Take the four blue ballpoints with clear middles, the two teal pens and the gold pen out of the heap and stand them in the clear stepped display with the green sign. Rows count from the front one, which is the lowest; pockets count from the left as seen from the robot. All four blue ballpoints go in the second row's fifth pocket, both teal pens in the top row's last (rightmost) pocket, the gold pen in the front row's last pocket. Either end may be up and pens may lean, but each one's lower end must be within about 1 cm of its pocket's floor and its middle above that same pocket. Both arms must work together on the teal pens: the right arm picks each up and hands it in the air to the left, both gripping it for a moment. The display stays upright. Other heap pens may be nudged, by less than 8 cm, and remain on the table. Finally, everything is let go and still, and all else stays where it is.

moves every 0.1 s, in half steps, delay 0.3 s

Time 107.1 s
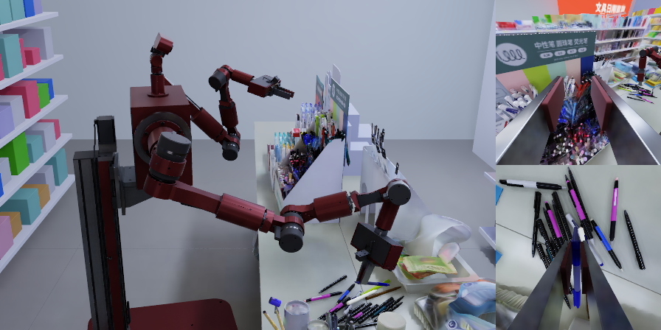C520 R585720599469594484456500590009e533674605 L541623781589524462460500408030e480682820 E500526

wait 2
R501500502499496498500e497504503
R506500510497488495500e495508511
R512500521495478495500e493508521
R519500531494470492500e490510533
R525498543493460488500e486516542
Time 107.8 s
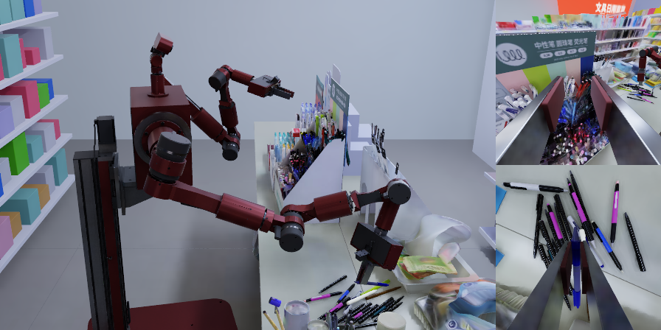C520 R586721599470594482453501588009e533675607 L541623781589524462460500408030e480682820 E500526

R528494558489450487500e480520549
R530488573485442486500e477520556
R534480590483432484500e471524563
R531474604481428483500e467524564
R525464623479424483500e462524567
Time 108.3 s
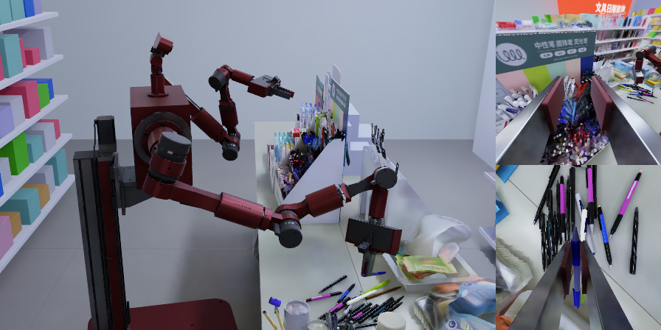C520 R593719612492593465421515560009e528679618 L541623781589524462460500408030e480682820 E500526

R517454639477420482500e457522570
R507444656473418482500e453520571
R492434668472418479500e449518568
R475426677470418479500e446516565
R458420681469422476500e444512563
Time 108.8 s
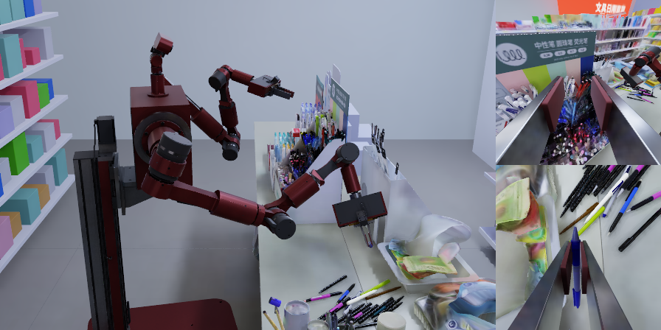C520 R599708647537582457407534486009e518685635 L541623781589524462461500408030e480682820 E500526

R441412683469426474500e443510561
R426408678469428474500e444506557
R410408666469434472500e445506549
R401410652474440471500e447506543
R396414636478448472500e450504540
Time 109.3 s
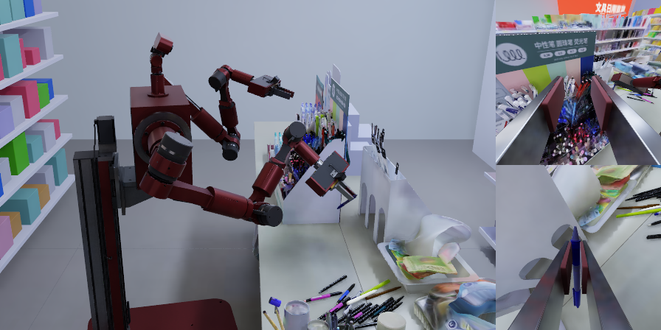C520 R586685695579558480454535418009e503688652 L541623781589524462461500408030e480682820 E500526

R400420612480456473500e455500533
R409430592483462476500e463500528
R422444570488472481500e470500522
R439458549493480486500e478498515
R467476527496488491500e488500507
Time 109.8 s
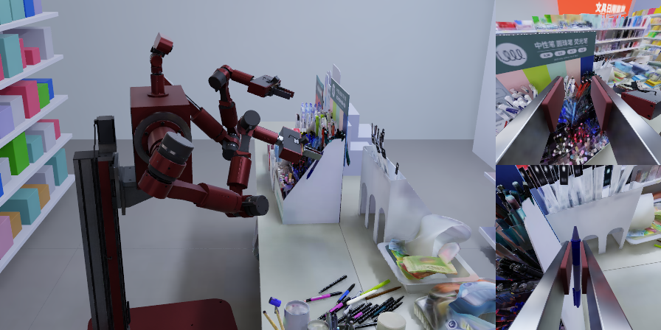C520 R560663729593534511505519402009e491689661 L541623781589524462461500408030e480682820 E500526

R489492510e495500503
hold
hold
hold
hold
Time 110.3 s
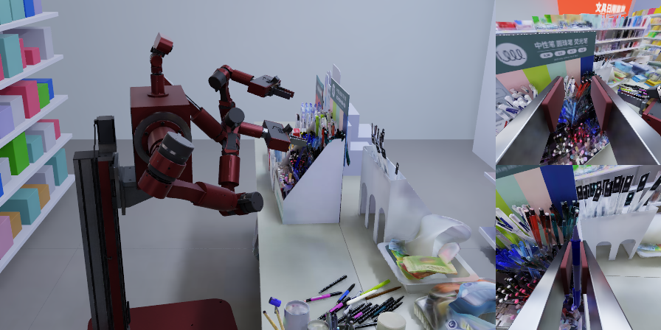C520 R552657736594528519516514402009e488688665 L541623781589524462461500408030e480682820 E500526

R502484525496492493500e503492505
R503446583487476478500e510474517
R498422623481464469500e515460524
R493438599486472474500e512468519
R495474540494490488500e504486509
R498494508
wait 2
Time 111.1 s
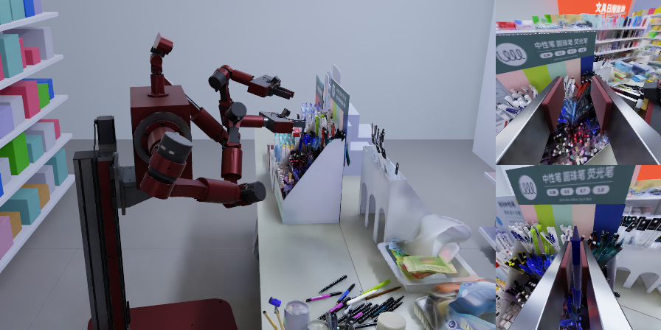C520 R552644757592513537537498407009e490684668 L541623781589524462461500408030e480682820 E500526

hold
R506526501e498512491
R516594504502504499500e493542470
R522674503e482572446
R511716498e470586434
R493714494496496501500e465578437
R487648493495496503500e476550455
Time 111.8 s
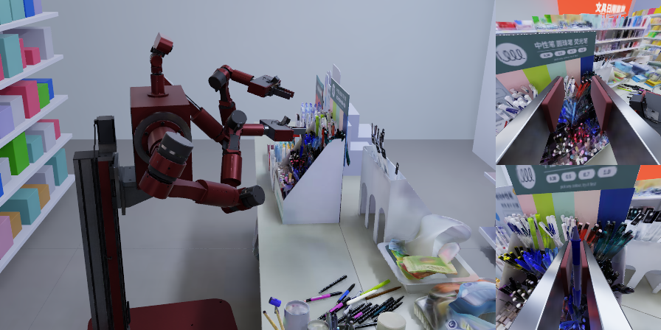C520 R554663758593511536536500407009e488690663 L541623781589524462461500408030e480682820 E500526

R493560494e490518483
R498508500
hold
hold
hold
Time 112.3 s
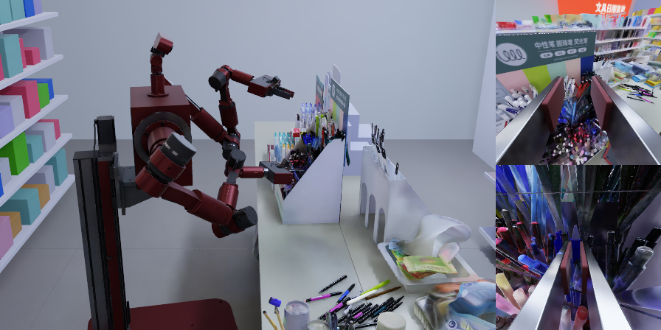C520 R552695757592513537537497407009e483702653 L541623781589524462461500408030e480682820 E500526

R500500500500500500540
R498500500500500500540
R500500500500500500518
Re489504502
Re487504501
hold
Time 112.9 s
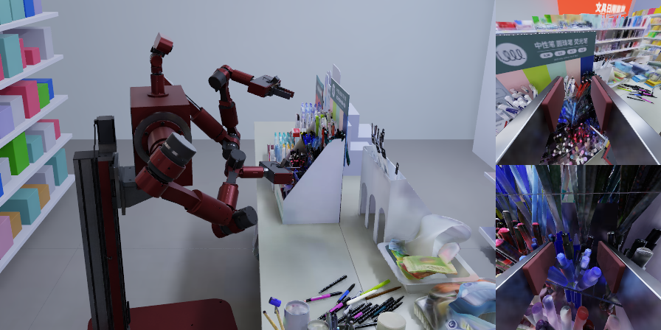C520 R552695757592513537537497407048e483702653 L541623781589524462461500408030e480682820 E500526

hold
R501488496504504501500e494496507
R501458486513516505500e487482530
R496426472524532510500e477464554
R484408461532542514500e467448572
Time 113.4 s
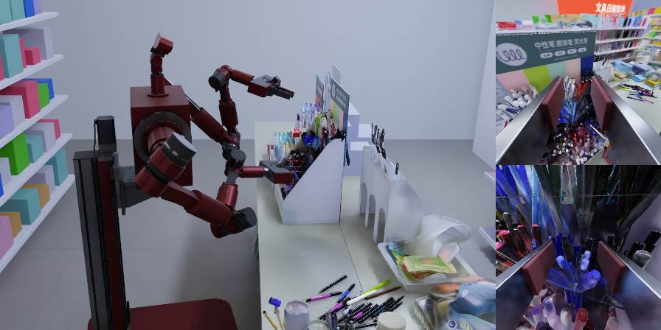C520 R552694757592513536537498407049e481701656 L541623781589524462461500408030e480682820 E500526

R466406453537546517500e460440577
R447410447539548517500e452436573
R438430449535542516500e453440563
R442452460527532515500e459454546
R460472476516520510500e473470529
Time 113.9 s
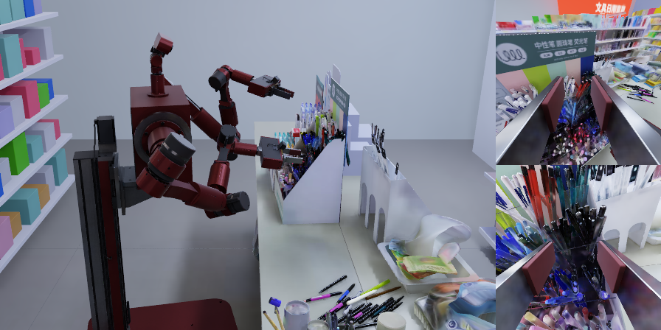C520 R546671745598520503496531405049e474690670 L541623781589524462461500408029e480682820 E500526

R484490490505508503500e489488510
hold
hold
hold
hold
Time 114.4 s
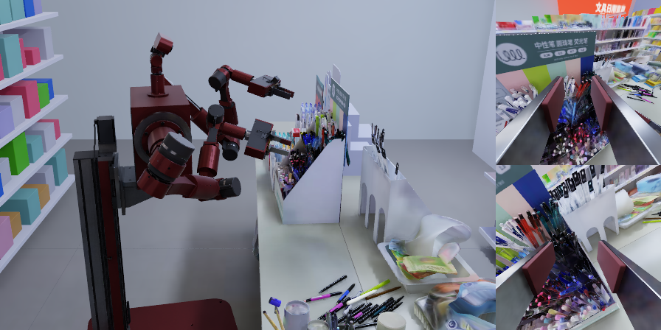C520 R538664739596527490479543412049e468682678 L541623781589524462461500408029e480682820 E500526

R512510493501502502500e505502497
R542540471508510510500e521506488
R578578440514522520500e542512479
R609610404518534529500e561516467
R626630371525544533500e577520452
R632644340531554536500e590522439
R628648312537564537500e598520424
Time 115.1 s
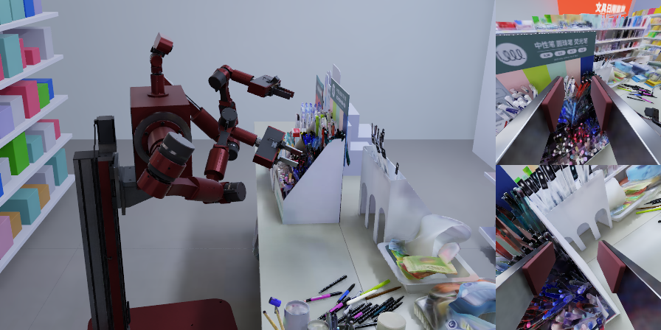C520 R553679727589541479460547421049e477685672 L541623781589524462461500408029e480682820 E500526

R616638295543572535500e602516413
R597626284546580531500e601510400
R582608281549586528500e600504390
R564584289550588524500e593496384
R550560304549586520500e581492381
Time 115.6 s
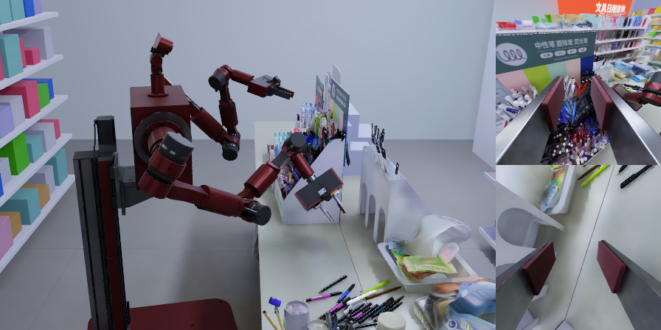C520 R585717677547578459412545484049e500688652 L541623781589524462461500408029e480682820 E500526

R538536328548580515500e568488384
R532516345543576510500e557484388
R526502371537566507500e544484399
R520494398532552505500e532484417
R513490425524538504500e520486439
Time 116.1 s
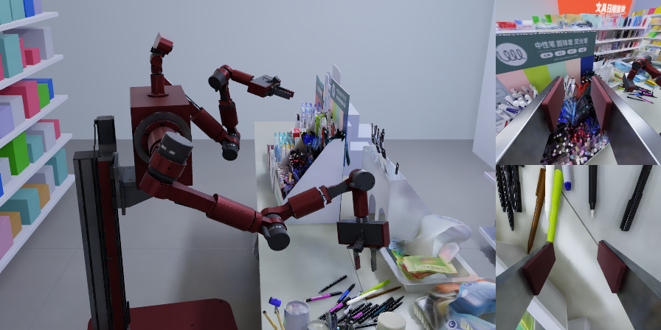C520 R598732627506598481428517567049e521686625 L541623781589524462461500408029e480682820 E500526

R508492457514522501500e511492463
R504498484506508501500e503496486
R501502496
hold
hold
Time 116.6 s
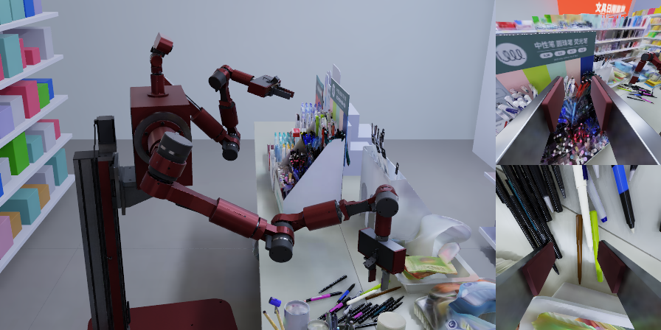C520 R601731611500600499451501587049e527683609 L541623781589524462460500408029e480682820 E500526

hold
R501504502500500500472
R507508504500500500472
R507510504500500500492
R507508504
R505508503
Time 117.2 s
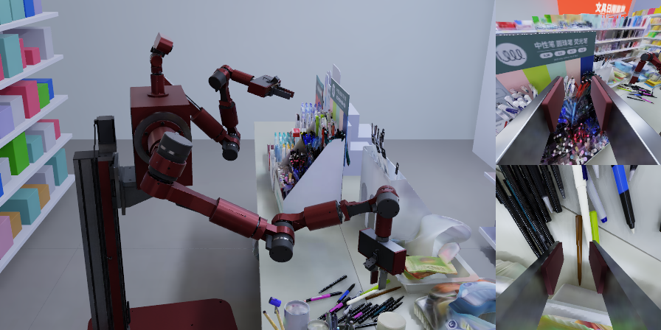C520 R601732611499600499451500587023e527683609 L541623781589524462460500408029e480682820 E500526

R505506503
R506506501
R506506501
R503506503
R503504503
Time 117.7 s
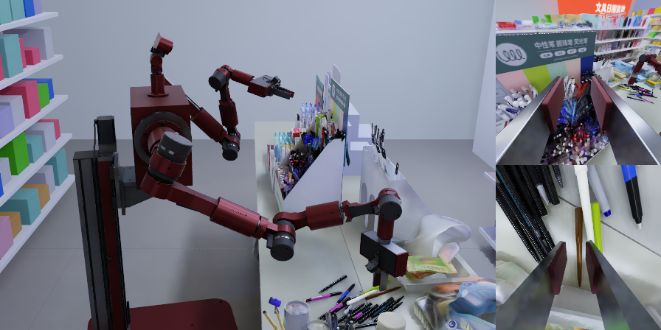C520 R603734612499600499451500587021e528682609 L541623781589524462460500408029e480682820 E500526

R504504501
R506504501
R506506501
R503506503
R503504503
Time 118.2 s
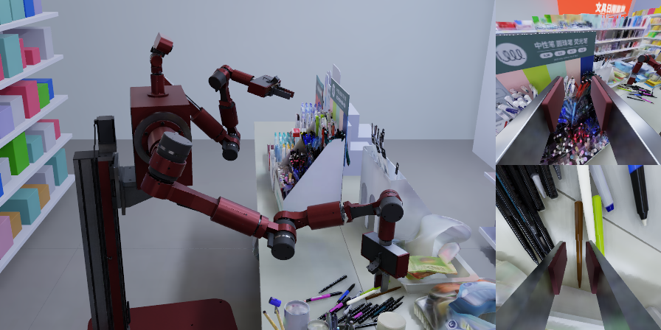C520 R604735613499600499451500587021e528681609 L541623781589524462460500408029e480682820 E500526

R504504501498502500500
R504504501
R504504501
hold
hold
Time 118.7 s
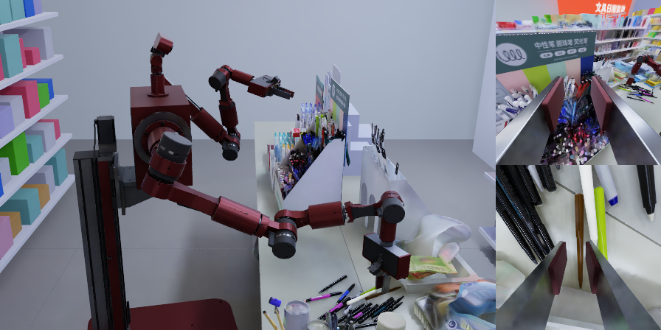C520 R605736613499600499452501588021e529680609 L541623781589524462460500408029e480682820 E500526

hold
hold
R500502500500500500492
R500506502500500500492
R500508502
R502506500
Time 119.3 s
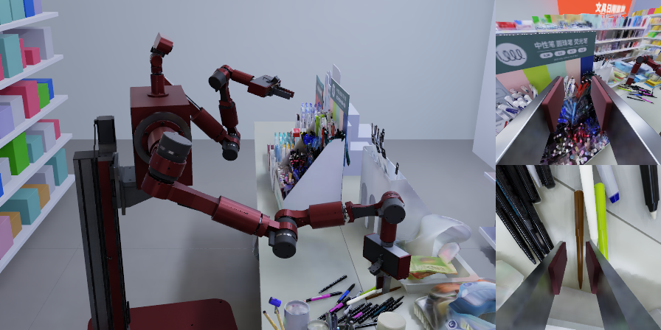C520 R605737614500600499452501588016e529680609 L541623781589524462460500408029e480682820 E500526

R501506502
R501506502
R500508500
R500508500
R500506500
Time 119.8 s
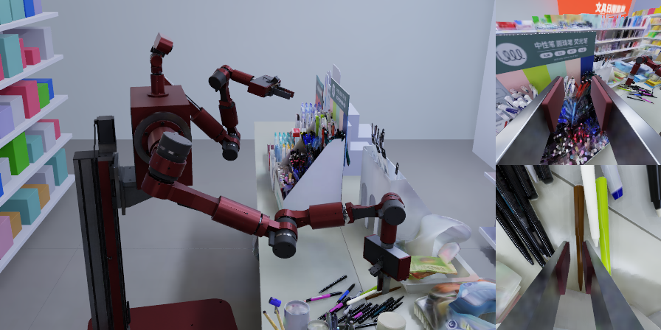C520 R606738614500600499452501588014e529680609 L541623781589524462460500408029e480682820 E500526

R500506500
R500504500
hold
hold
hold
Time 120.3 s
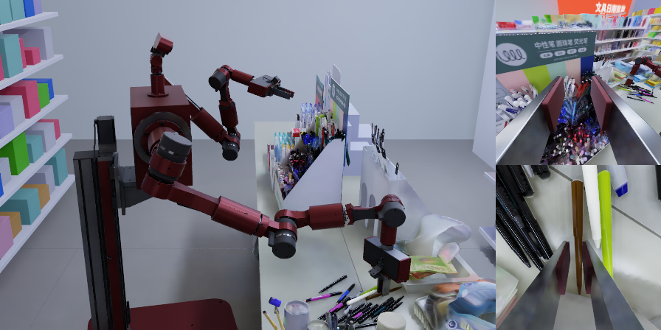C520 R606740614500600499452501588014e529681609 L541623781589524462460500408029e480682820 E500526

hold
R497500497
R494500492
R492502490
R494500492
R495500495
R495500495
R496500493
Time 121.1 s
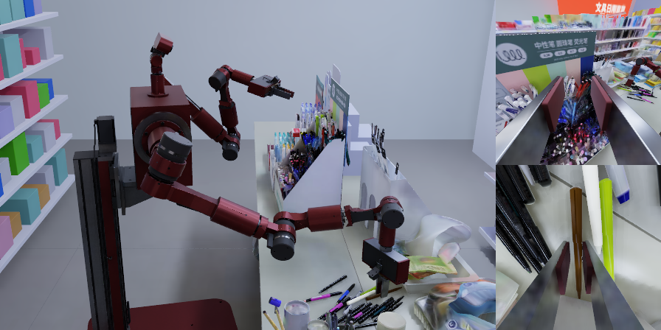C520 R604740613500600498452501588014e528682609 L541623781589524462460500408029e480682820 E500526

R496500493
R495500495
R495500495
R495500495
R495500495
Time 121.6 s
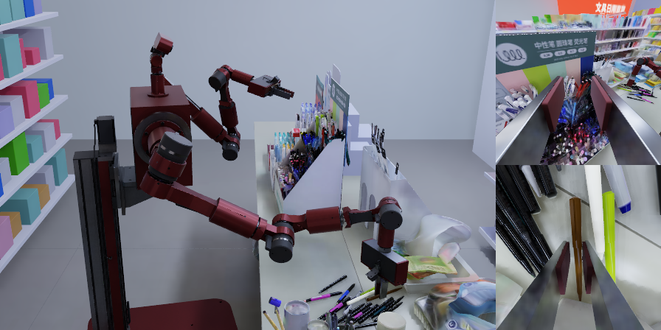C520 R603740611500600498452501588014e527684608 L541623781589524462460500408029e480682820 E500526

R495500495
R495500495
R495500495
R497500495
R497500497
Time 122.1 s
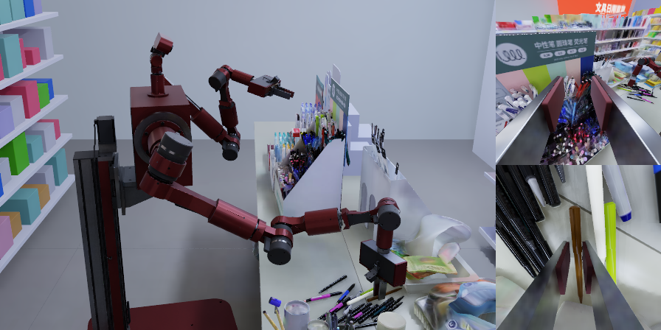C520 R602740610500600498452501588014e526685608 L541623781589524462460500408029e480682820 E500526

hold
hold
hold
hold
R500500500502500500492
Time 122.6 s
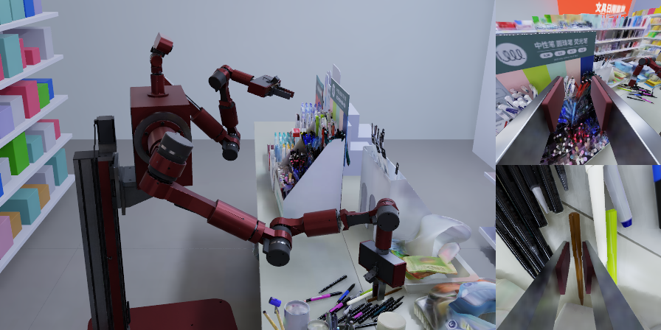C520 R601740609500600498452501588014e525686607 L541623781589524462460500408029e480682820 E500526

R500500498500500500492
hold
hold
hold
hold
R493490496499500506500e506490499
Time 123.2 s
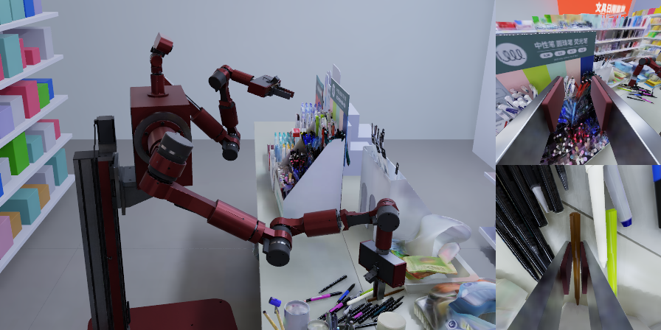C520 R601740609500600499452501588009e527684607 L541623781589524462460500408029e480682820 E500526

R473466485492498519500e521470499
R453436475483496531500e535450500
R444412468479500536500e539438499
R448408469480502534500e537438498
R466434480487502522500e523458499
R488474491496502507500e508484500
R499496498
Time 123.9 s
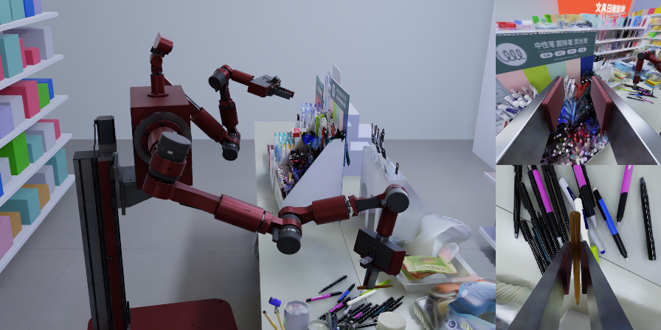C520 R589724603473595485452500588009e532675607 L541623781589524462460500408029e480682820 E500526

hold
hold
hold
R504498501499498498500e500502502
R512496503496488493500e496506507
